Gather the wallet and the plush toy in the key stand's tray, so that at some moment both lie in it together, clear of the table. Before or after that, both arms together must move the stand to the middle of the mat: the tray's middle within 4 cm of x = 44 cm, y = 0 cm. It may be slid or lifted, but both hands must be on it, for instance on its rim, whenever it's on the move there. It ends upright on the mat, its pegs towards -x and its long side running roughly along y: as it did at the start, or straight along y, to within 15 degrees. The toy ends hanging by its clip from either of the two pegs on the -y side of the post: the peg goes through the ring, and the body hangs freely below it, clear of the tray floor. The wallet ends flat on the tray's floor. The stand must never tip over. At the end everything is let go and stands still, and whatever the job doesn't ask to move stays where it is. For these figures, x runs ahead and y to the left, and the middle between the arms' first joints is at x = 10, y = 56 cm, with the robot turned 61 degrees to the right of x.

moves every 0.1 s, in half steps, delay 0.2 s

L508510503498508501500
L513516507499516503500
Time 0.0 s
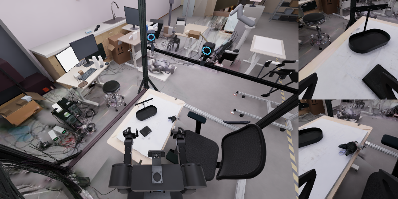C549 R563771386502535594600500498099e573785269 L449773387501536593600497500099e437785271

L515530508496524504500
L516540510492528506500
L522544512493530508500
L527546513493534508500
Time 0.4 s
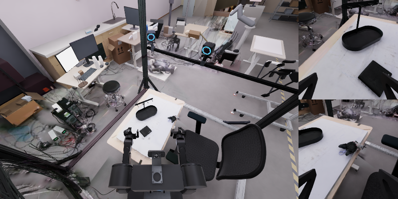C549 R563771386502535594600500498099e573785269 L453778388515539591599497484099e432783272

L525542519493534508500
L522540522495534507500
L524540521495534507500
L522546518493532508500
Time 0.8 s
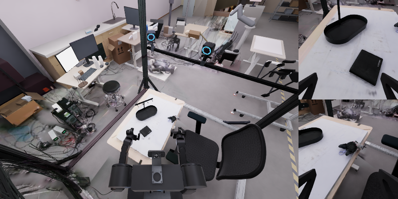C549 R563771386502535594600500498099e573785269 L460787389537543582591499460099e422780276

L523544520493534508500
L523546520493534508500
L519548524493530508500
L519552524492528506500
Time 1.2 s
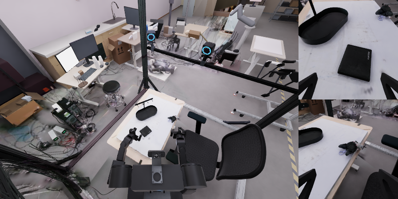C549 R563771386502535594600500498099e573785269 L467795391555548568578500437099e416776286

L518552522494520505500
L510546524496510506500
L509538518498506505500
L510524515497506504500
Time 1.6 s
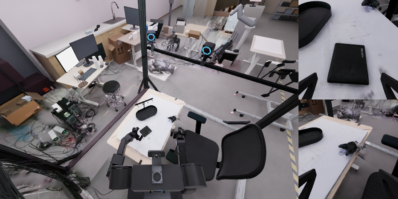C549 R563771386502535594600500498099e573785269 L472805394564551558567499426099e414773295

L509516513
L511508517
L513508513
L516508514
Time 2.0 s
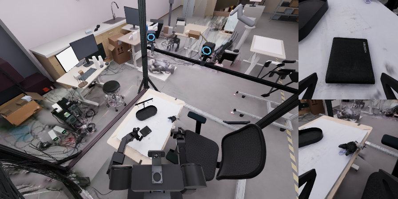C549 R563771386502535594600500498099e573785269 L472809395564553555566499425099e414772299

L514506515
L514506515
L513506513
L512502510
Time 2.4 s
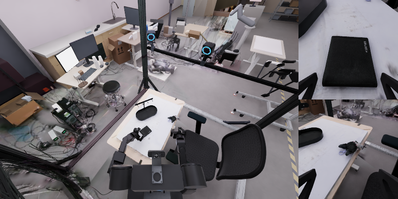C549 R563771386502535594600500498099e573785269 L474812396564553555565499424099e415773300

L509496509
L507492510
L507492510
L507492510
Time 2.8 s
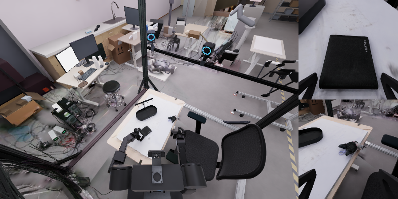C549 R563771386502535594600500498099e573785269 L474813396565553555565498424099e416773301

L507492510
L506492508
L503496505
hold
hold
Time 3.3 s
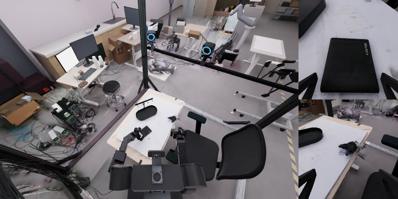C549 R563771386502535594600500498099e573785269 L475812397565553555565499424099e416772302

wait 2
L503504501500502500500
L504508504
L504514503
L503518501
L501518497
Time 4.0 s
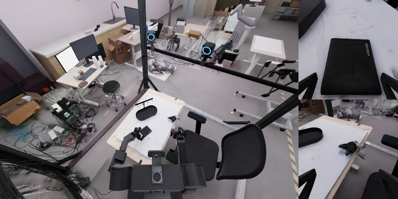C549 R563771386502535594600500498099e573785269 L476813399565552555565500424099e416772303

L499518498
L498514501
L500516500
L500510500
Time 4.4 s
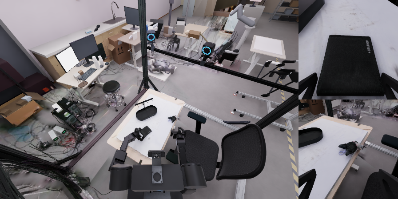C549 R563771386502535594600500498099e573785269 L476817398565553555565500424099e417772304

L499506498
hold
hold
L499500498500502500471
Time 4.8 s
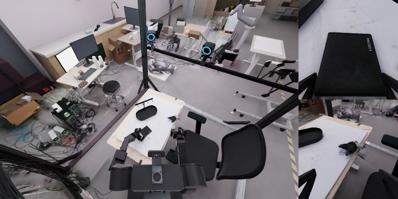C549 R563771386502535594600500498099e573785269 L476818398565553555564499424099e417772304

L500500500500502500471
L496500502500500500483
L497500499500500500483
L497500499500500500483
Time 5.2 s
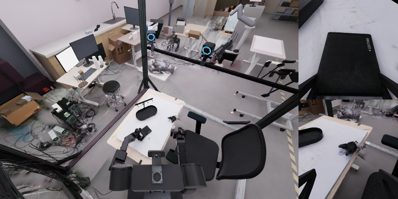C549 R563771386502535594600500498099e573785269 L476818398565553555564499423088e417772304

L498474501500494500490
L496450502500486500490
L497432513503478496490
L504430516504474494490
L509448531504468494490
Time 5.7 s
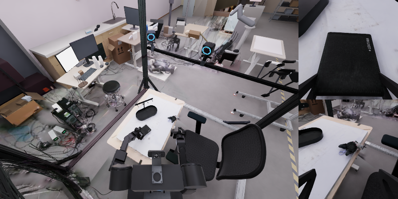C549 R563771386502535594600500498099e573785269 L474811401559555559571501429087e419773303

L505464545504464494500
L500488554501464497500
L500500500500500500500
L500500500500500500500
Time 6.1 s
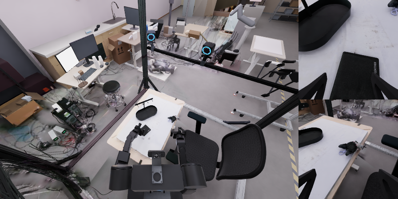C549 R563771386502535594600500498099e573785269 L474805409543554573586501449069e425777301

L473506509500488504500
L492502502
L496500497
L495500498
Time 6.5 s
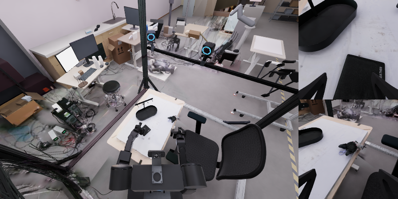C549 R563771386502535594600500498099e573785269 L474805410542554573586502449069e427777302

L495500498
L495504487499508498510
L495508476499518498510
L486518473500522500521
L476526474499520503517
L485532474495516503510
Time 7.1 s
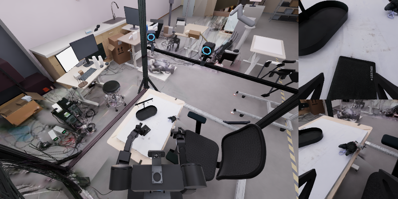C549 R563771386502535594600500498099e573785269 L476804407552551568579500439085e425776302

L496522479496512502500
L495518487499510503506
L493520490499508503505
L489522492497506504500
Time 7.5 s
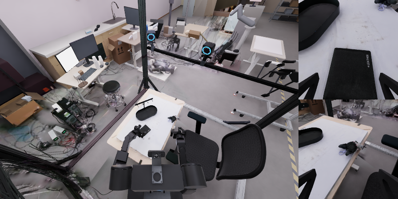C549 R563771386502535594600500498099e573785269 L476808403559551562573499432096e421775301

L492518493499506503500
L494514496501506502500
L490510498
L489506501
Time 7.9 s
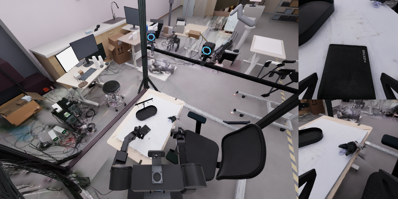C549 R563771386502535594600500498099e573785269 L476811401562551560571497429099e419774302

L492502502
L492502502
L494502501
L495500503
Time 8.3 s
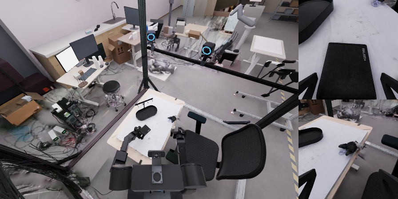C549 R563771386502535594600500498099e573785269 L475811401562551559570498429099e419774302

hold
hold
hold
hold
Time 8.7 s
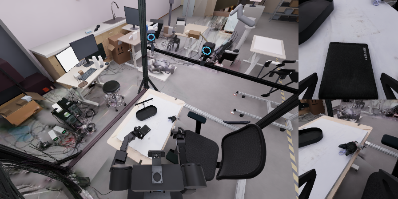C549 R563771386502535594600500498099e573785269 L475811401561552559570498429099e418773302

L496508500
L493516499498502501500
L492520497
L494518501
L500516500
L502516499
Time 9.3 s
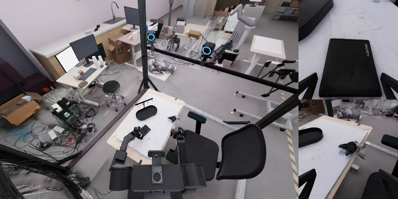C549 R563771386502535594600500498099e573785269 L473814401562552559570499428099e418773303

L502516499
L502518499
L504510500
L506504499
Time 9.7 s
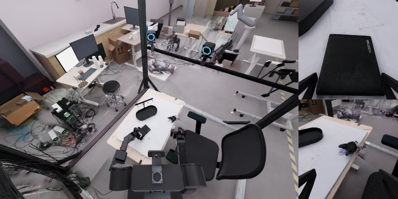C549 R563771386502535594600500498099e573785269 L473817401562553559569499428099e418773304

L507500501
L507500501
L509500500
L509500500
L506500499
hold
L502500499500500500471
L502500499500500500471
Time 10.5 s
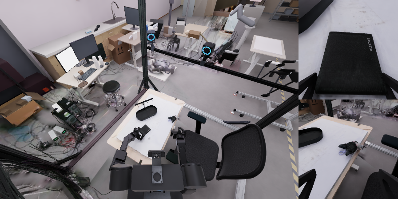C549 R563771386502535594600500498099e573785269 L473818401561553559570499428099e418772304

L502500499500500500482
L502500499500500500482
L504498500502500499482
L503492501
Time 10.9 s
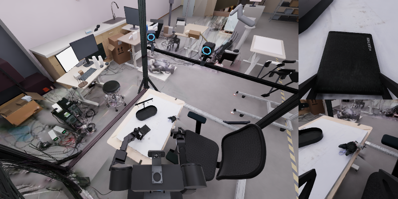C549 R563771386502535594600500498099e573785269 L473818401561553559570499428089e418772304

L504486498
L502480499
L500474500
L500478500
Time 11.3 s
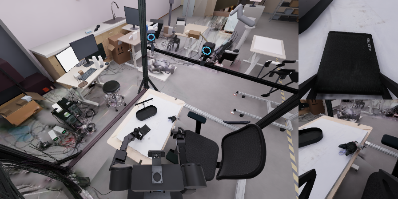C549 R563771386502535594600500498099e573785269 L473817401561554558569500428089e418772304

L496484502
L492492502
L492492502
L492492502
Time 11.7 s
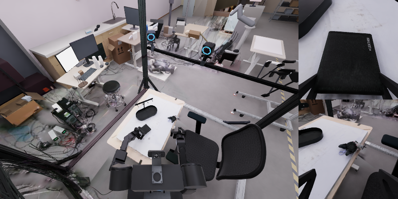C549 R563771386502535594600500498099e573785269 L474815401561554558569500427089e418772304

L495496498
L496500497
L497504495
L498504496
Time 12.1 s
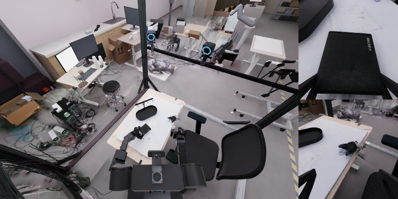C549 R563771386502535594600500498099e573785269 L473814402561553559569500428089e418773304

hold
hold
hold
L500488500500496500490
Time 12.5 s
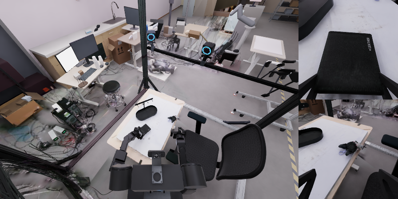C549 R563771386502535594600500498099e573785269 L473814401561553559569500428089e418773303

L500476500500494500490
L503462501502490499490
L503456505502486499490
L510456515504482498490
L517462525503480496490
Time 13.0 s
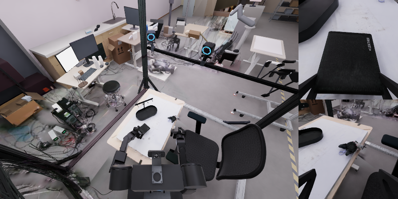C549 R563771386502535594600500498099e573785269 L471809402555555563575500434088e419774301

L516472541503476496490
L509482554502470499490
L508490565502466499490
L511486575504466498490
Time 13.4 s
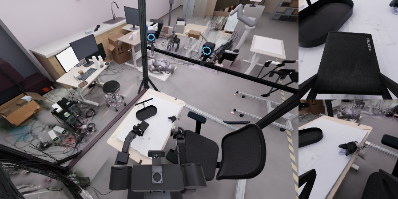C549 R563771386502535594600500498099e573785269 L471805408542554572587499450088e426777301

L509484580503466496490
L507488580501466497490
L506492578500466500490
L509494576500466500490
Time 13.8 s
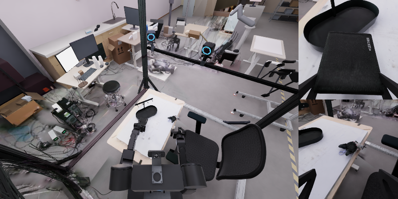C549 R563771386502535594600500498099e573785269 L470805421521554582597500475088e438778307

L512494577499466498490
L514496576498470496490
L513496552499484498490
L508500543495490498490
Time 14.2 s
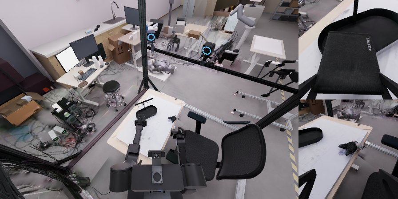C549 R563771386502535594600500498099e573785269 L470804435500553585600499501088e449774318

L498506541493488499490e506460555
L506500546495490498490e507454563
L513486543499498503490
L510492533496500502490
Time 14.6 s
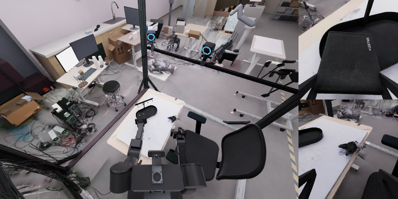C549 R563771386502535594600500498099e573785269 L468807441494557582599496511088e453768327

L513500525495500498490
L512496523
L510490524496500497490
L508490525
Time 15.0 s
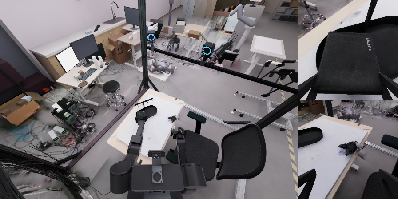C549 R563771386502535594600500498099e573785269 L468807445493559581599497512088e453763334

L509488527499500498490
L512488523496500497490
L511490517e499474525
L506486512
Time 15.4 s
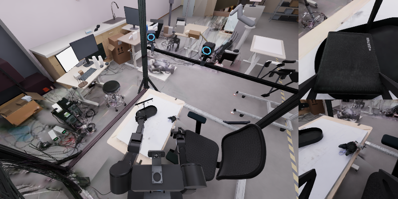C549 R563771386502535594600500498099e573785269 L468807448492561579599495513088e454759338

L503486510503504505490
L503486510
L502490508
L502490508
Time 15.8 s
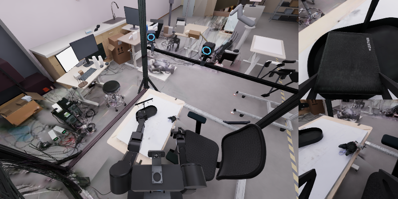C549 R563771386502535594600500498099e573785269 L470807449495562579599492513088e454758339

L502488508
L502488508
L501492506
L499496503
hold
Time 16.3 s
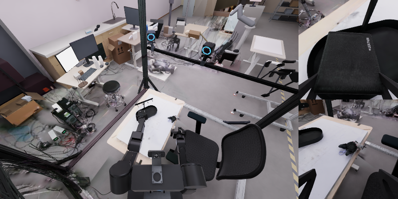C549 R563771386502535594600500498099e573785269 L470806450495561579599493512088e454757340

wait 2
L500506500496494497490
L503508501493488495490
L505510506492490493490
L504512507494492492490
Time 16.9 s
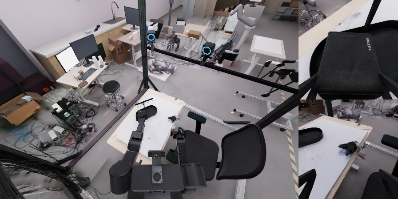C549 R563771386502535594600500498099e573785269 L469806450491562578599494515088e454755342

L499514503495494494490
L500518500496496496490
L499524498
L500520496496498496490
